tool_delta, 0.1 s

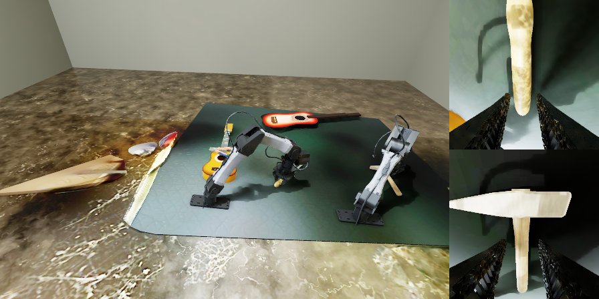R 934 895 1027, 0 100 -1, 99 -1 -15, 54. L 301 890 958, -12 98 15, 65 19 -73, 44. Camera 914, 0 57 82, 100 0 0

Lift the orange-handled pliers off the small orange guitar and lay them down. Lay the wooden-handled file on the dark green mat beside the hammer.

R492471456501499505501 L494493469505497503501
